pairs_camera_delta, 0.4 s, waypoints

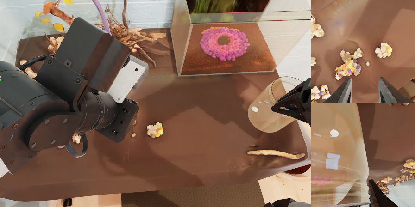R 280 6 498, -52 15 84, -60 63 -49, 8. L -67 12 425, 21 2 98, 86 47 -20, 28. Camera 554, 4 -47 -88

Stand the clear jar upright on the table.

R: position x=-1 y=+2 z=+1 rotation rx=-0.6 ry=-0.6 rz=+0.5 grip=+32 | L: position x=+0 y=+0 z=+0 rotation rx=-0.1 ry=+0.0 rz=+0.0 grip=+1
